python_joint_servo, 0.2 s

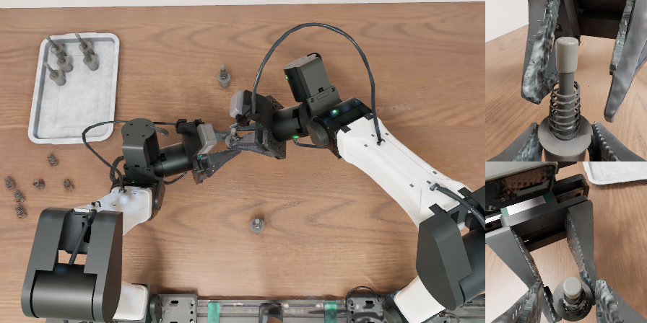R joints 29 103 73 -24 -47 -39, 319 66 175, 1 84 -55, 100 -6 -7, 36. L joints -4 94 29 42 64 19, 318 79 140, 34 -92 -18, -94 -35 3, 26. Camera 28 39 888, 32 2 -95, 0 -100 -2
right.servo_j([0.511, 1.790, 1.281, -0.419, -0.826, -0.683])
right.gripper.move(0.036)
left.servo_j([-0.072, 1.633, 0.499, 0.731, 1.116, 0.334])
left.gripper.move(0.026)

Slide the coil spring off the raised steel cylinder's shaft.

right.servo_j([0.511, 1.790, 1.281, -0.419, -0.826, -0.681])
right.gripper.move(0.035)
left.servo_j([-0.071, 1.633, 0.495, 0.734, 1.129, 0.336])
left.gripper.move(0.000)
